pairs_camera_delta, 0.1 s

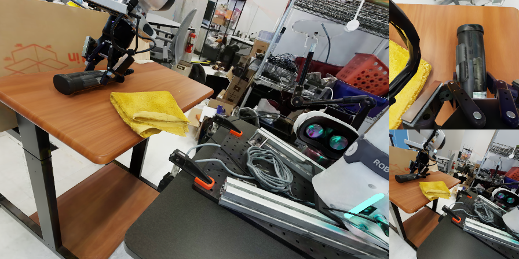R -266 -140 512, -44 90 -6, -89 -42 17, 52. Camera 253, 30 -81 -51

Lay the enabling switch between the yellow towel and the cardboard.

position x=-6 y=+3 z=+1 rotation rx=+1.0 ry=+0.4 rz=+0.9 grip=+36
